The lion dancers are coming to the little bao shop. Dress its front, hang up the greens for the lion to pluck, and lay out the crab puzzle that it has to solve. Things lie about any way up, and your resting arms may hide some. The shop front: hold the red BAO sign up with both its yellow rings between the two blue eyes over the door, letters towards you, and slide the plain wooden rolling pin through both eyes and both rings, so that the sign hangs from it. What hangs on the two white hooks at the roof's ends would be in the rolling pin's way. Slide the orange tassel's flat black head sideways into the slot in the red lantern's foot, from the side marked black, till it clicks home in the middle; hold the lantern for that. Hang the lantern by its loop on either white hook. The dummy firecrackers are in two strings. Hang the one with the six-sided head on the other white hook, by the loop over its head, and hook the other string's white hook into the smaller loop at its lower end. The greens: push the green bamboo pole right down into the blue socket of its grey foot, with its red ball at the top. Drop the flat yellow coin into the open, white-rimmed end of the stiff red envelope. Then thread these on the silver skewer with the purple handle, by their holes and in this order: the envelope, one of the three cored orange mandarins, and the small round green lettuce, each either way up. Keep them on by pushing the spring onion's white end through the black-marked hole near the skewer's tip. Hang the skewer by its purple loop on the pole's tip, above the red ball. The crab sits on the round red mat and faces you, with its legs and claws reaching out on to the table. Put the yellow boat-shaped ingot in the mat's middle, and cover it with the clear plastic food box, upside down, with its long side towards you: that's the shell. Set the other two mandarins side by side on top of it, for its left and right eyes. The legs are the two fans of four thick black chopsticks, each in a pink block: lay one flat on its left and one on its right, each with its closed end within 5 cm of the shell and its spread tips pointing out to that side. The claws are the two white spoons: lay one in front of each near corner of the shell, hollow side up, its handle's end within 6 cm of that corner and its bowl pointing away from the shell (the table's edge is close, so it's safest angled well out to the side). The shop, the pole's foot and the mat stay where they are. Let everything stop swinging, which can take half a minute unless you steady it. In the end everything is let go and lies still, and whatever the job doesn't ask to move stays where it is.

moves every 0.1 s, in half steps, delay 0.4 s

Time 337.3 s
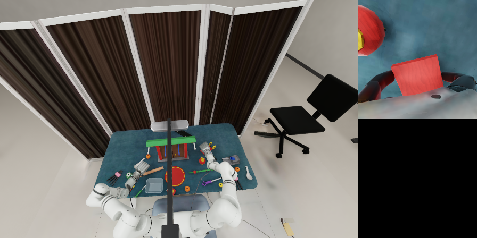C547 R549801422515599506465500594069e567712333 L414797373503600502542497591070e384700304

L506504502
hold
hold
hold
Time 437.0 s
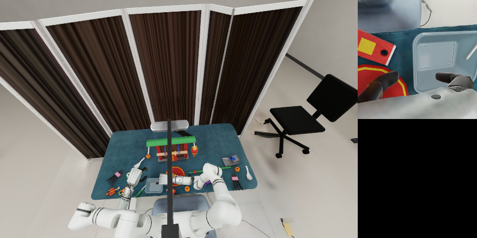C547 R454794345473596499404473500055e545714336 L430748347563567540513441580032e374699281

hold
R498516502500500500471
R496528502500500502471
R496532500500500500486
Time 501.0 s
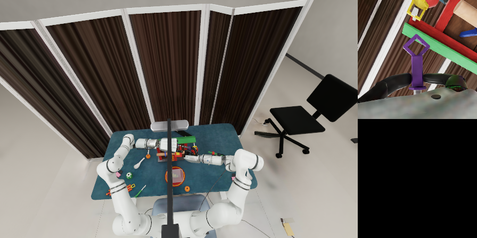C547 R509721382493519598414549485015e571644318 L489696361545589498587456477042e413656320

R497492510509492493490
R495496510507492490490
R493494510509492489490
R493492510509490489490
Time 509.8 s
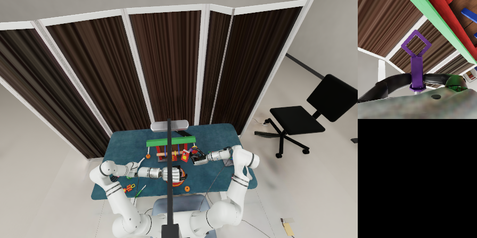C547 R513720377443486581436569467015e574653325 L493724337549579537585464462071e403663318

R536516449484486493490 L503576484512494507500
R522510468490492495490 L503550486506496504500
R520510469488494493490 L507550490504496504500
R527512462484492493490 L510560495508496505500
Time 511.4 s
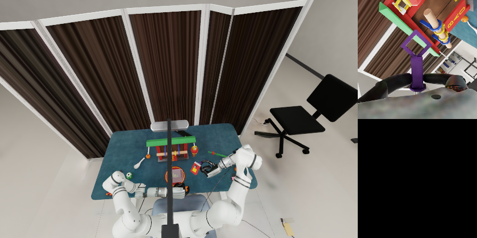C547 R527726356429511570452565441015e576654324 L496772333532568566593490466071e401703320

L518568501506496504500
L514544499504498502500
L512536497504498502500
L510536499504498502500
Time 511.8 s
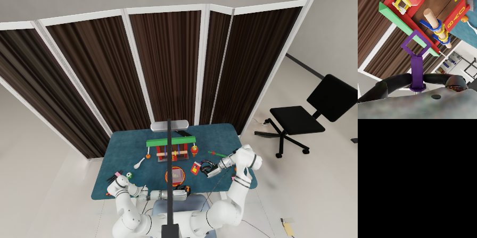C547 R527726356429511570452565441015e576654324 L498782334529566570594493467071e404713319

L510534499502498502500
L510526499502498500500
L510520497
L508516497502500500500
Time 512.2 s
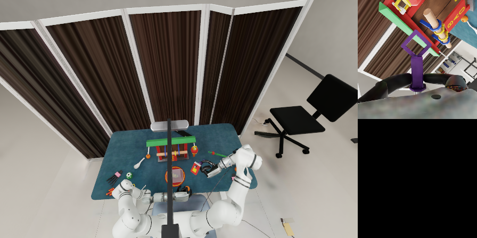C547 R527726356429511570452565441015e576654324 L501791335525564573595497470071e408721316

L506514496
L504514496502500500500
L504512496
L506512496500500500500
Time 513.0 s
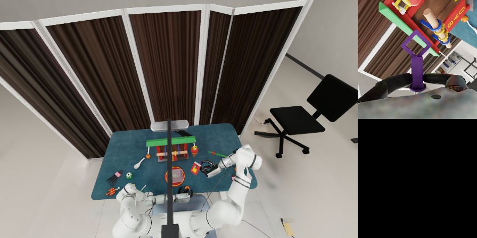C547 R527726356429511570452565441015e576654324 L502799336523562575596500471071e412728313

L504498494
L504498494
L502500496
hold
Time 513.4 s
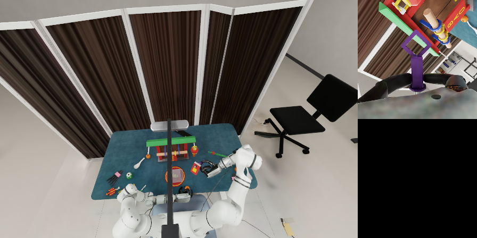C547 R527726356429511570452565441015e576654324 L503800336522562575596500472071e413729312

hold
hold
hold
L502514506502500500482
L503526510502500500482
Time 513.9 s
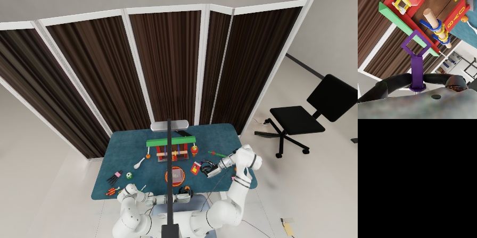C547 R527726356429511570452565441015e576654324 L503800336523562575596500471071e413729312

L505528510500500500491
L506520506
L504510504
L504508502
L504510504
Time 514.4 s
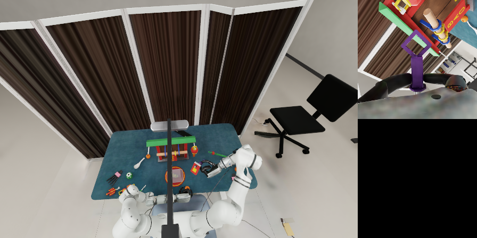C547 R527726356429511570452565441015e576654324 L503804337522562576596500472058e416731311

L504512504
L504510504
L504510504
L502510504
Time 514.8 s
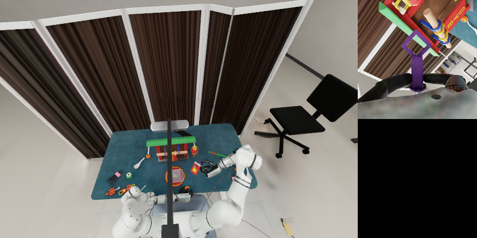C547 R527726356429511570452565441015e576654324 L503807338522562575596500472058e419734310

L502506502
hold
hold
hold
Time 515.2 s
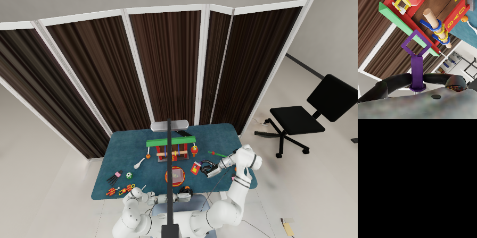C547 R527726356429511570452565441015e576654324 L504809339522562575596500472058e421735309

hold
L500500500502500502460
L500500500502500502460
L500500502500500500466
L500498504500498500466
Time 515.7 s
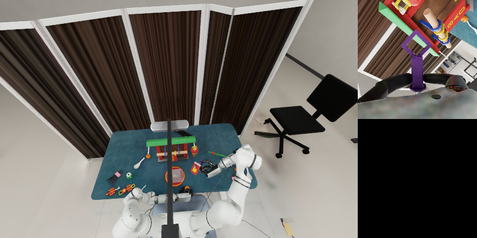C547 R527726356429511570452565441015e576654324 L504810339523562575596500472058e422736309

L500498502500500500466
L500486498
L498474500
L498454496
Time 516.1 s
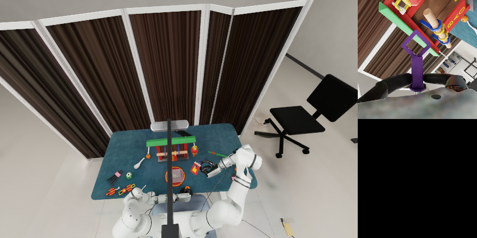C547 R527726356429511570452565441015e576654324 L504810339522561576596500471039e421735309

L494442496
L496462498
L496490502
hold
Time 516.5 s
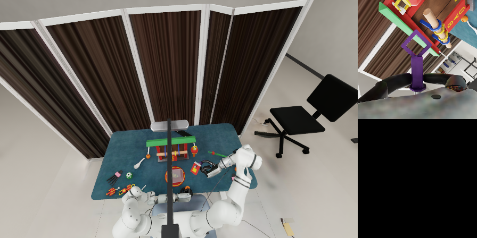C547 R527726356429511570452565441015e576654324 L504804338523561576596500471039e418732311

hold
hold
hold
R478506502494492500490 L473496492
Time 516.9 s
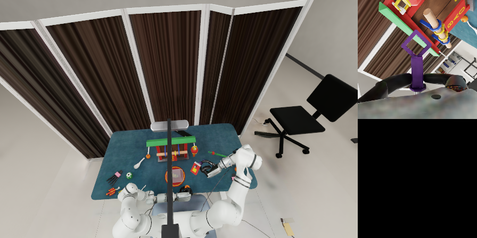C547 R527726356429511570452565441015e576655324 L504800338523562576596500471039e413728313

R456512505490484501490 L443494482502500498490
R441514508490478503490 L428494475
R460510505494484502490 L453496480
R456510503494484502490 L475468490506502494490
R446512500490482501490 L482442497515504487490
R432512499490480503490 L480430499515504485490
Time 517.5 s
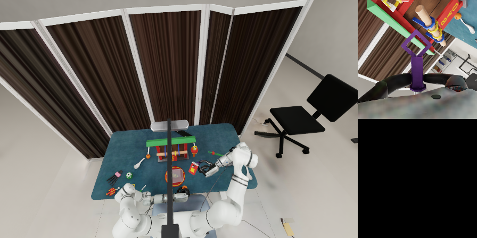C547 R522728356425515564456561434015e573657327 L497799336523561576596500471039e409727312

R454508501494486502490 L486454499509502491490
R452508496494488502490 L488452499511506493490
R442510494490486501490 L488438501515508491490
R428510493488482503490 L486426501517510487490
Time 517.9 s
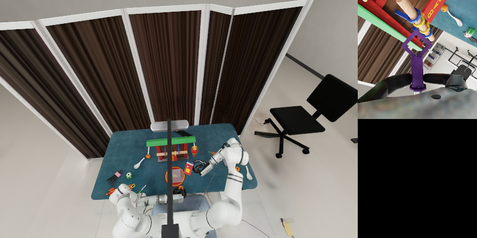C547 R512730356418518554464556426015e567664334 L491791334527554580595497470039e404724311

R452508494492488501490 L490450499513508491490
R478504498498494502490 L488450499513510493490
R498500502 L484438499515514491490
L480428502517514489490
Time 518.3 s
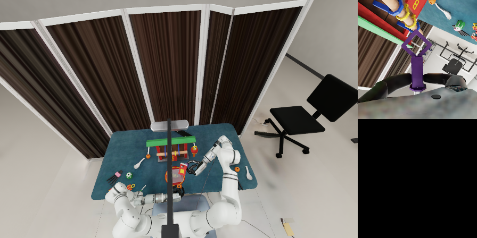C547 R501732356413521544471551419015e560671338 L488779335534545583594493466039e400719312

L486452501513510493490
L484452499512514495490
L478440498516518497490
L472430502518520497490
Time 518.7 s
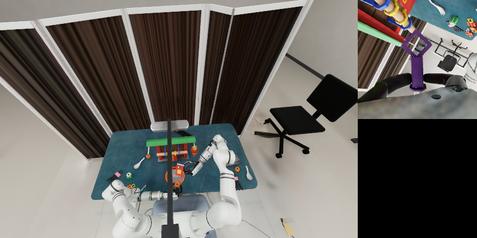C547 R497733355411521540474549416015e556676340 L485768335542534584590492458039e397713313

L472430498516522497490
L472430498518524499490
L474438500518524501490
Re512498497 L478438500516524505490
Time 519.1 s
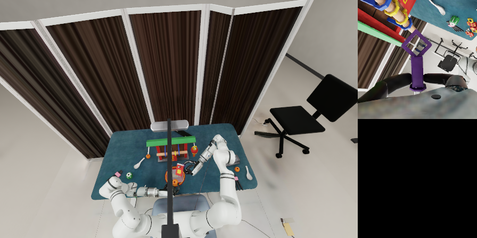C547 R497733355411521540474549417015e557676340 L481757335552524582585493448039e395705316

Re512498497 L478432498516524507490
L480436499514522505490
L484436499513522509490
L486432499513524511490
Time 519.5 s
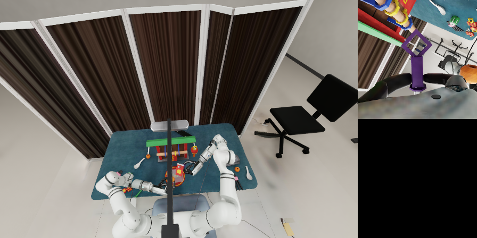C547 R497733355411522540474548416015e557676340 L475742335566515574574501433039e395692318

L488434499513522511490
L490434497513522513490
L494430500513522515490
L496428500513520513490
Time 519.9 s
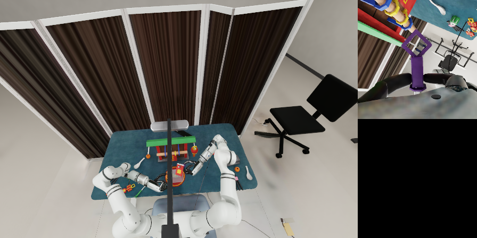C547 R497733355411521540474549417015e558676340 L472730335575513565564511424039e397680319

L498430500513518515490
L500428500513518519490
L502426500513518517490
L522434498511518517490
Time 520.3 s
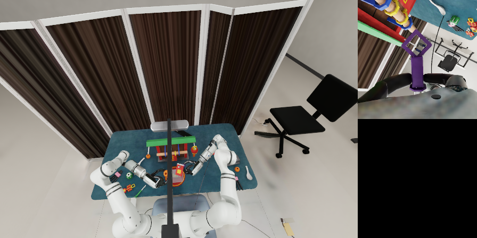C547 R497733355411521540474549417015e558676340 L470715335583516554550524416039e402665318

L540444499511516519490
L538458501509512513490
L536484501506506504490
L536506501
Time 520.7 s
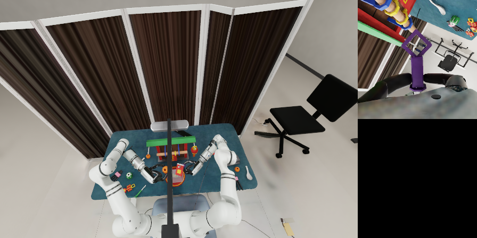C547 R497733355411521540474549417015e558676340 L471703335586523546538534414039e407656316

L538510501
L530508500
L524508500
Re510500497 L520508499
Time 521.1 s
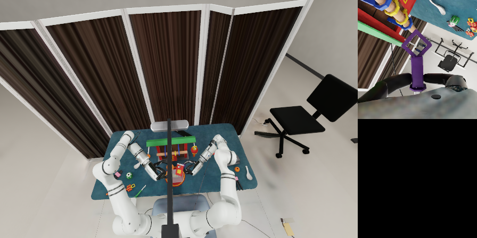C547 R497733355411521540474549417015e558676340 L479697335587527542529541414039e413651316

Re512500497 L516506501
L514504501
L514504501
L514504501
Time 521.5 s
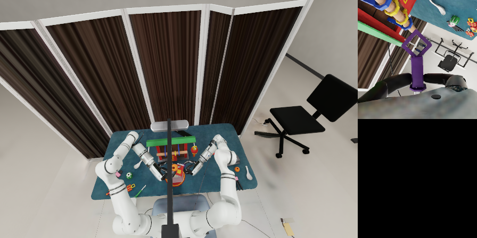C547 R497733355411522540474549416015e558676340 L484698336587527542529541414039e415651317

L514504499
L508504499
L504502498e494508504
hold
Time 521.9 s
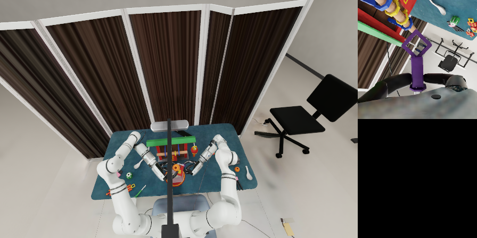C547 R497733355411521540474549417015e559676339 L486699336587527542529541414039e416651318

hold
hold
hold
hold
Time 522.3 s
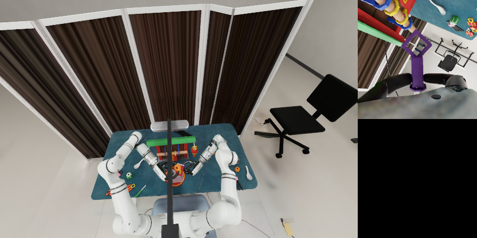C547 R497733355411521540474549417015e559676339 L488699336587527542529541414039e416651318

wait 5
L502506506498502500490
L503514510498504500490
L501514510
L502510506
L502506504
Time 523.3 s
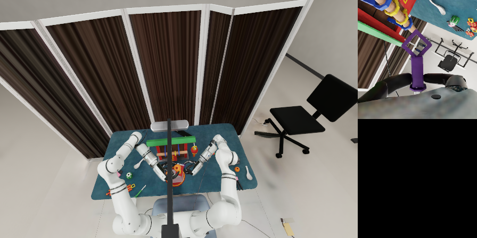C547 R497733355411521540474549417015e560676339 L488699336587527542529541413039e416652319

L502506504
L502506506
L502508506
L502508506
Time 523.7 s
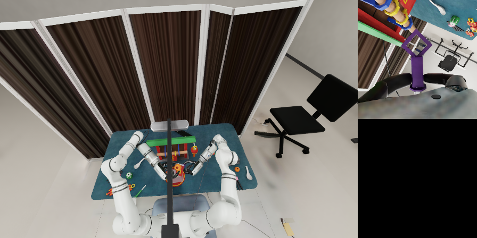C547 R497733355411521540474549417015e560676339 L488702338587527540527540412039e417655321

L501508508
L501510508
L502510506
L502510506
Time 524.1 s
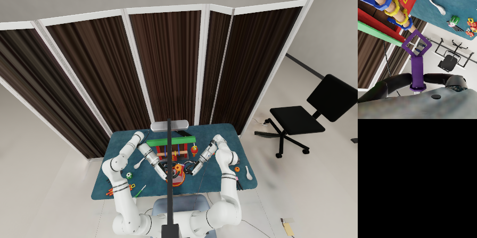C547 R497733355411521540474549417015e560676339 L489703338588527540527540412039e418656322

L502510506
L500506504
hold
hold
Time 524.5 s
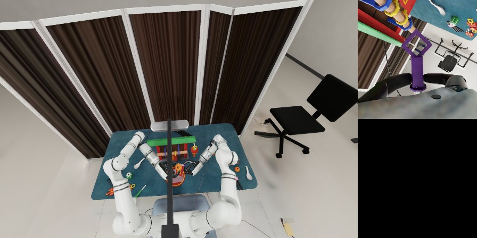C547 R497733355411521540474549417015e560676339 L489705339588527540528540413039e418658323

hold
L502508504
L504514506502500502490
L503516508
L504514506
L504510504
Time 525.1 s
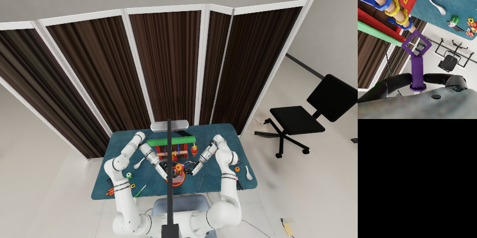C547 R497733355411521540474549417015e560676339 L490706340588527540528540413039e419659324

L502510504
L502512506
L502512506500502502490
L502508502
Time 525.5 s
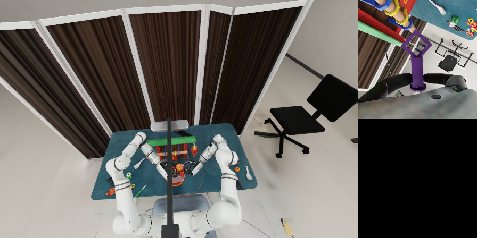C547 R497733355411521540474549417015e560676339 L490709341587527540527541413039e420661325

hold
hold
hold
L504510504
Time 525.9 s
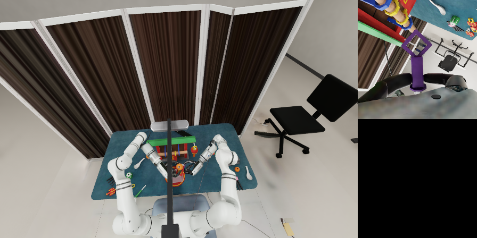C547 R497733355411521540474549417015e560676339 L491711343587528540527541413039e421663326

L505520510
L505524512
L505522512
L505524512
L505524512
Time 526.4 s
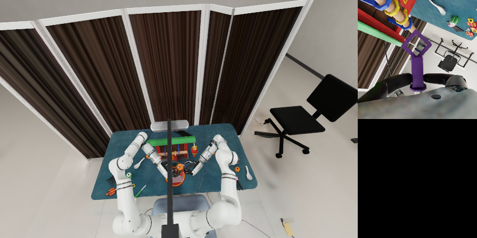C547 R497733355411521540474549417015e560676339 L491712343587528540526541413039e421664327

L505524512
L505520510
L502514506
L502512506
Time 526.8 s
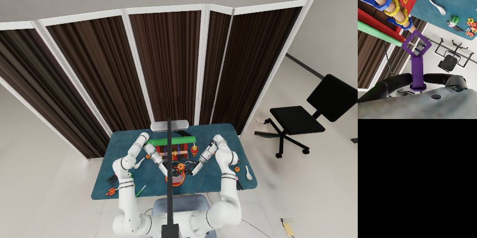C547 R497733355411521540474549417015e560676339 L492717346587528540526541413039e424669329

L502512506
L502512506
L502508504
L502508504
